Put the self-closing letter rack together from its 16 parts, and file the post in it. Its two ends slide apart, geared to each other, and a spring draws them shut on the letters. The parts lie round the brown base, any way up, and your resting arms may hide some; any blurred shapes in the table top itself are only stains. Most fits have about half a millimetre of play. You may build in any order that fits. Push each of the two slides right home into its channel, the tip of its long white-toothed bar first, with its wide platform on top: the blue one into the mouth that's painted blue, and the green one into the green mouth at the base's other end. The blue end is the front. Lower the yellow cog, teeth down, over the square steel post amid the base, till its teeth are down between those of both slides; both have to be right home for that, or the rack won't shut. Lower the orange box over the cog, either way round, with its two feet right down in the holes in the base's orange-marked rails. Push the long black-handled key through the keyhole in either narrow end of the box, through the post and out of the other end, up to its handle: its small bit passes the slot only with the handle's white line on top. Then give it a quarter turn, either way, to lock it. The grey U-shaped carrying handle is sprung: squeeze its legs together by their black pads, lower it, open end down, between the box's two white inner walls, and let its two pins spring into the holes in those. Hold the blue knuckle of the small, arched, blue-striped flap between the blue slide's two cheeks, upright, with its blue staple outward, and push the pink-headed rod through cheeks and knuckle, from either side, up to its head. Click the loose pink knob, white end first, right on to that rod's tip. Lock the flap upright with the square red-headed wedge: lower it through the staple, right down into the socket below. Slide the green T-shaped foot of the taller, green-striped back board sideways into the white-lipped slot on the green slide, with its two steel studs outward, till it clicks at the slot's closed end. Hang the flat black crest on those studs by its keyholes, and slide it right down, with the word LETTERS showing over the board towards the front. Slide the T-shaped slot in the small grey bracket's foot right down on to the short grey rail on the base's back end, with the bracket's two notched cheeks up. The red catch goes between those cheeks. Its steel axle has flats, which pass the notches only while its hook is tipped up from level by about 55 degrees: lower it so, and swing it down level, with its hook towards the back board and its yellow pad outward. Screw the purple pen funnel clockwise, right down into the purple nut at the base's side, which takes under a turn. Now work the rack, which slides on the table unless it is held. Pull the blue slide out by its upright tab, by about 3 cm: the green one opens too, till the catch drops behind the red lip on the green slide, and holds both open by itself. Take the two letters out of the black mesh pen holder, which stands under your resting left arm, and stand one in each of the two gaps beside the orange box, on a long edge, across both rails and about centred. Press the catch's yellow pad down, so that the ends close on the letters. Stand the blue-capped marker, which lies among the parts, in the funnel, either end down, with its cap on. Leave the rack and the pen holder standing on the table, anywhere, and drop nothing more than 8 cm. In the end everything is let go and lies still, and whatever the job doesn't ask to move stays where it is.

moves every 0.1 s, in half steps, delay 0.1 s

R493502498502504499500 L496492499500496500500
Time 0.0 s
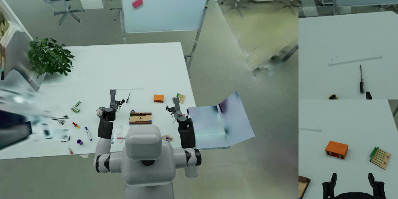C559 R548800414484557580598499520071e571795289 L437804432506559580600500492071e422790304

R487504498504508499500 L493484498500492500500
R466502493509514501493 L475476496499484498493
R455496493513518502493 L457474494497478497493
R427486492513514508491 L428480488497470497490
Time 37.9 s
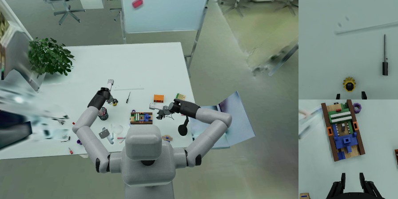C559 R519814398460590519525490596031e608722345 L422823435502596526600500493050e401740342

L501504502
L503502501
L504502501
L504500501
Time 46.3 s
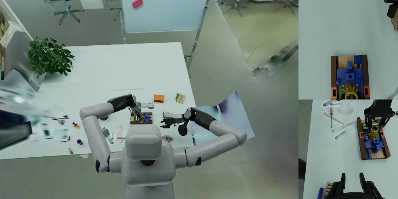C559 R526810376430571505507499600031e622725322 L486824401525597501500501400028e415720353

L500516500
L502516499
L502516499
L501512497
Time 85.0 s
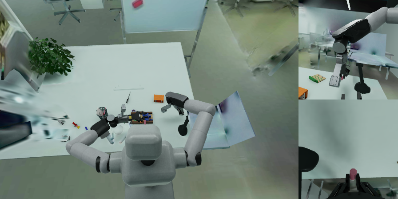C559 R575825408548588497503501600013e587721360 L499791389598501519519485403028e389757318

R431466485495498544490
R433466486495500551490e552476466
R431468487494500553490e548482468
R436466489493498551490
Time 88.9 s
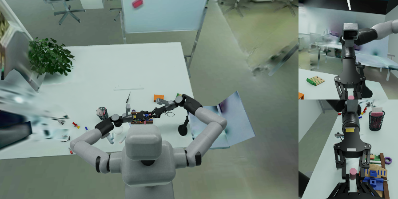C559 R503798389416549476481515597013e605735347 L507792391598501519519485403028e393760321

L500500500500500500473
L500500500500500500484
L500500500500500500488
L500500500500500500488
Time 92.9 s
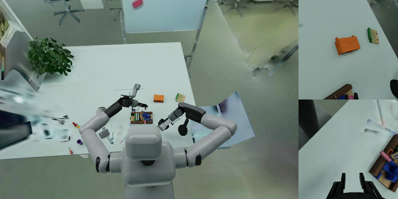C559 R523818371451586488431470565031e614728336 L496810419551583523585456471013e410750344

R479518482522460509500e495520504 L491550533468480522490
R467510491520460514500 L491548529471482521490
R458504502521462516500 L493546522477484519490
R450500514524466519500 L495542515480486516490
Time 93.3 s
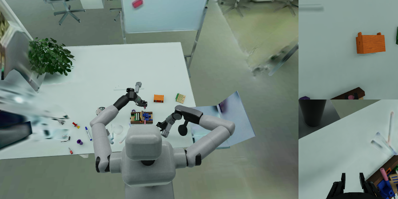C559 R518821369448585488419456540031e613731338 L494820423537592510593464490013e424749352

R446494522525472521500 L496538506483490512490
R446492526522476520500 L497534503485490512490e566516506
R450492533519480518500 L500526500489494506490e551520501
R456492537519484517500 L511522494492494501490
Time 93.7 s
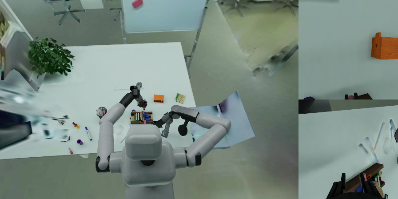C559 R508819374438578491422440515031e610733342 L492827425527596502596473500013e436749355

R464498536516490514500 L503514497496496501490
R469502532513494512500 L503506497
R474508529510496509500e488524507
R478510523509498507500e488524507 Le509512497
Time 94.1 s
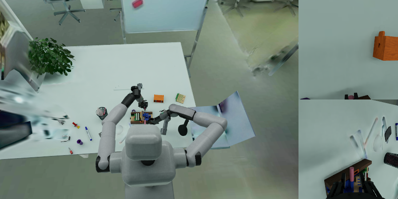C559 R501819382432573495427432502031e606736345 L494829424526597500596474502013e440751355

R482510515506500504500 Le509512497
R488510509503500503500 L506502498
R492504503 L500500500
R497504499
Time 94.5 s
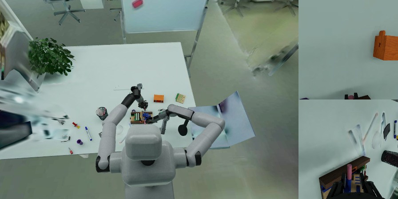C559 R498820385429571498429429499031e604739346 L493830424527596500596473502013e440752354

hold
hold
hold
hold
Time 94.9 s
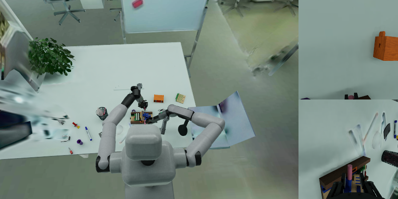C559 R498820385429571498429429499031e604739346 L493829424526596500596474502013e440752354

hold
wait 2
R492514501
R485526501
R486524497
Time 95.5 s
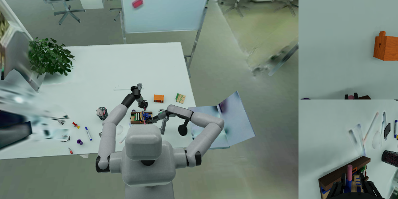C559 R497822385429570499430429498031e603740347 L493829424526596500596474502013e440752354

R490520495
R488518496
R490518495
R492514496
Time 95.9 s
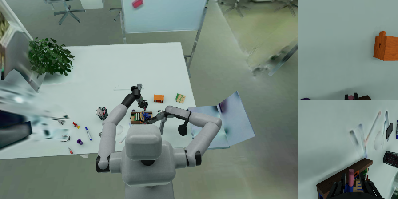C559 R494826385429570498430429498031e601742348 L493829424526596500596474502013e440752354

R493512498
R492512496
R492514495
R492512496
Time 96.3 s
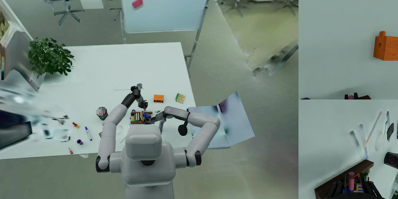C559 R492828385429570498430429498031e599744349 L493829424526596500596474502013e440752354

R497508497
R499504498
R501504497497500499469
R501502497497500499469
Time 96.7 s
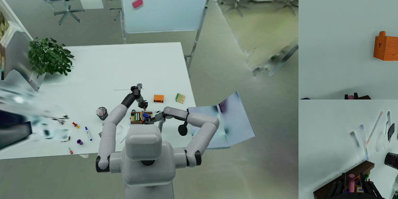C559 R491828385429570498430429499025e598744350 L493829424526596500596474502013e440752354

R503502497499498498481
R501500497500498500489
R500500500500500500489
R500500500500500500489
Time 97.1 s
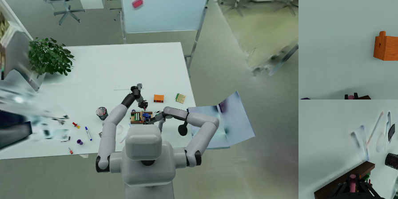C559 R491829385429571498429429499012e598744350 L493829424526596500596474502013e440752354

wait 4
L500500494
L500500489503498501490
L500502487
L499502485
L498500488
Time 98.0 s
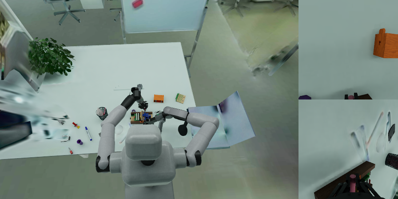C559 R491829385429571497429429499011e598744350 L494829422525597502597475503013e438754353

L498500488
L499500485
L501500485
L501502485
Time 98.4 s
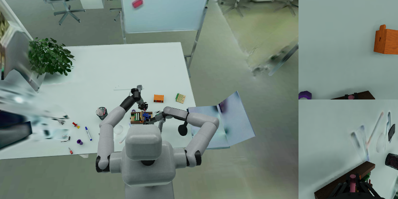C559 R492829385429571497429429499011e598744350 L493829420525597502597475503013e435755352

L501502485
L502502487
L501502491
L501502496
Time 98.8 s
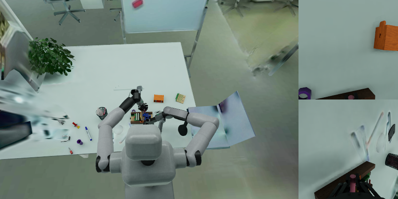C559 R492829385429571497429429499011e598744350 L493829418525597502597475503013e433756351

L501502496
L501502496
L501502496
L501502496
L501502496
L501502496
R500500500500500500523 L501502496497502499523
R500500500500500500523 L501502496497502499523
R500500500500500500518 L500502500500500500519
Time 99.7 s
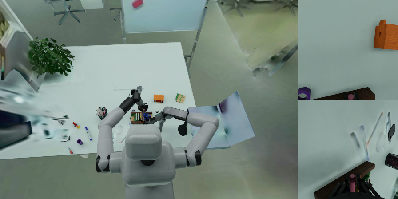C559 R491829385429571497429429499029e598744350 L493829417526597501597474502031e432757351

L503500501500500500505
L500498500
hold
hold
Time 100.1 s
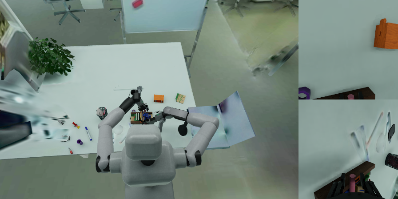C559 R491829385429571497429429498032e598744350 L494830417526597501597474502035e433757351

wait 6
R506490500 L498502513
R515480501 L498504524504502499500
R522468501 L495500538506504498500
R524464502 L490498544508504497500
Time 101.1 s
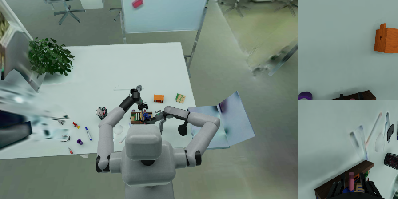C559 R494825385429571497429429499032e600742349 L492830421527596502596473500035e433755352

R520468501 L474488546515500499500
R516476503 L461480540518498502500
R511484500 L448474527522498503500
R509488501 L446468515525500499500
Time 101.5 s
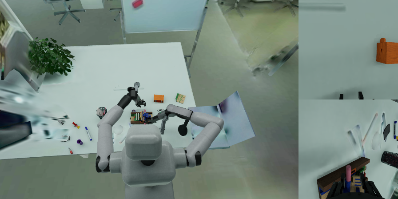C559 R497820385429571498430429498032e603740347 L485826430526595515597474497035e428754351

R506494498 L444470493527502499500
R504498499 L443472478527500499500
L440472452530500495500
L436472434534502494500
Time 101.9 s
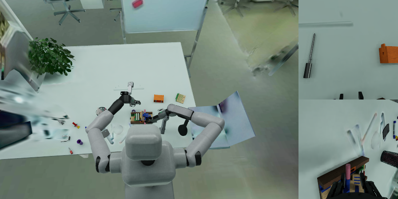C559 R497820385429570498430429498032e604739346 L473819427528590535596474492035e408756338

L427476410537502495500
L421480394537498495500
L416490392538498499500
L411498396541498502500
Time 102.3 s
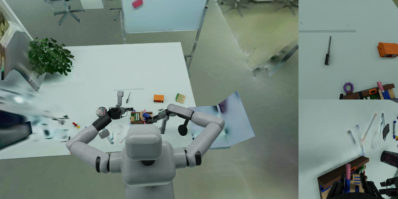C559 R497820385429570497430429498032e604739346 L459813413529577557595474486035e388754317

L411516400539496503500
L410532405537496503500
L406544404534494500500
L402554399527490499500
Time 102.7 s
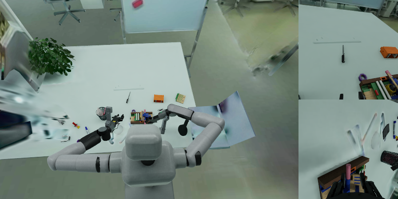C559 R497820385429570497430429498032e604739346 L439813395526550583596480481035e376740292

L396552400520484501500
L396544401515482501500
L398532401512480504500
L400526400511480507500
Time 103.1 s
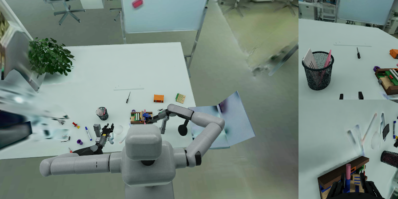C559 R497820385429570497430429498032e604739346 L420819379517537592598483489035e374733285

L404518399509478507500
L401516398505476509500
L406510398503476508500
L406506398503472509500
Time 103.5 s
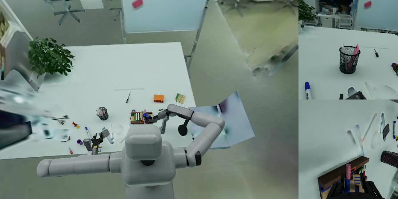C559 R497820385429570497430429498032e604739346 L399821360499529596599488505035e374730283

L419508410497470516500
L458510443496482508500
L494510477501496496500
L493502486503502490500e507500438
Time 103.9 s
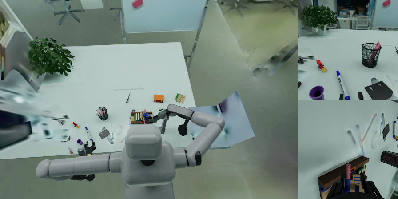C559 R497820385429570497430429498032e604739346 L386821347480529594598496522035e374730281

L451500446503488497500e519496393
L409502407499470503500e525490380
L368502376495454508500e531482374
L350506367489446510500e531476387
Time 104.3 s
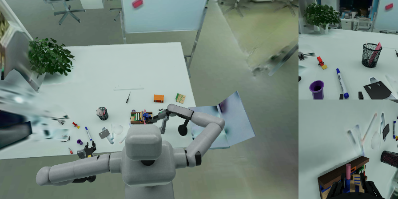C559 R497820385429570497430429498032e604739346 L384823343476528593596491527035e376732273

L358512373484446510500e529478409
L412520417487462505500
L448522457491474499500
L458520477493480498500
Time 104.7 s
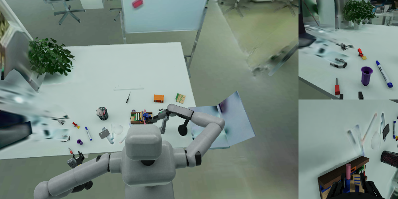C559 R497820385429570497430429498032e604739346 L360827322445535576581499559035e381730257

L468518488495486498500e521512458
L480514497497492499500e529514445
L478506491500492500500
L489502500
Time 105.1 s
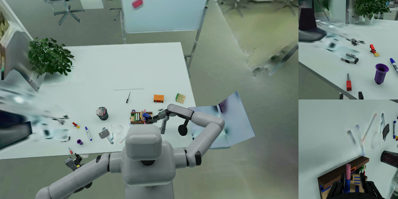C559 R497820385429570497430429498032e604739346 L355830320440538571576500564035e383732252

Le510504486
Le510504486
hold
hold
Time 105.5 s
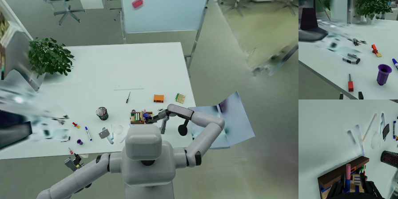C559 R497820385429570497430429498032e604739346 L354830321440538571576500565035e384733251

hold
L493510509
L487518517500498500500
L487516517e521530475
L488512515e525528470
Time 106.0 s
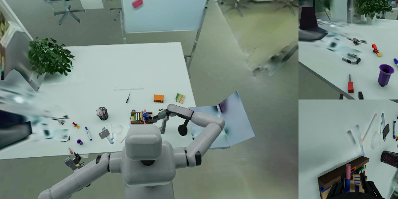C559 R497820385429570497430429498032e604739346 L353832323440538571576500564035e385735251

L484508510
L487506511
L491506510
L492508507e513516489
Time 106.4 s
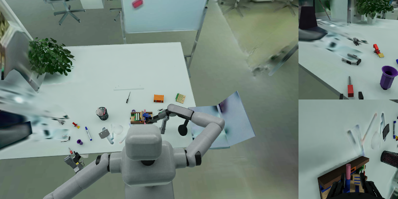C559 R497820385429570497430429498032e604739346 L350834326440537570576500565035e388739247

L491508510e514518486
L488504509
L492500507
hold
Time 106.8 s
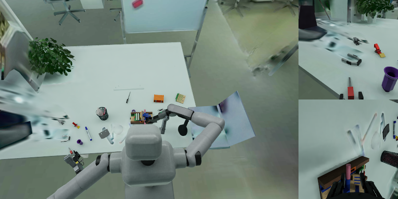C559 R497820385429570497430429498032e604739346 L349835327440538570576500565035e389740246

L500500500500498500465
L500500500500498500465
L500502500500500500477
L499502498500500500488
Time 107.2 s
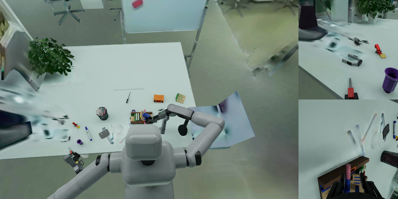C559 R497820385429570497430429498032e604739346 L349835327439537570576500566013e389741246

L499502498500500500488
L501502497500498500488
hold
hold
